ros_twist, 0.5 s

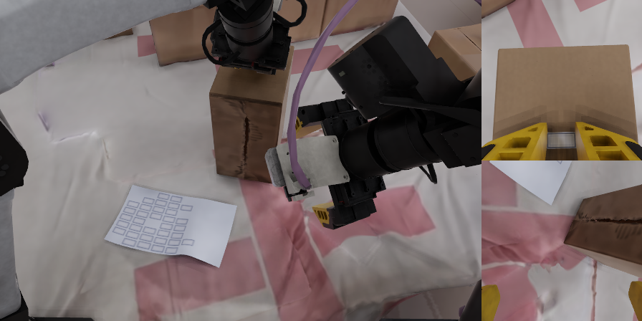R 184 -91 172, 35 43 -83, 83 27 49, 94. L 353 -17 218, 55 -8 -83, -20 -98 -3, 20. Camera -89 -3 554, 60 1 -80, 1 -100 0

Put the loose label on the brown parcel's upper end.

right_twist: {linear: {x: 0.000, y: 0.000, z: 0.000}, angular: {x: 0.00, y: 0.00, z: 0.00}}
right_gripper: {position: 0.094}
left_twist: {linear: {x: -0.001, y: 0.002, z: -0.002}, angular: {x: 0.00, y: 0.00, z: -0.01}}
left_gripper: {position: 0.038}
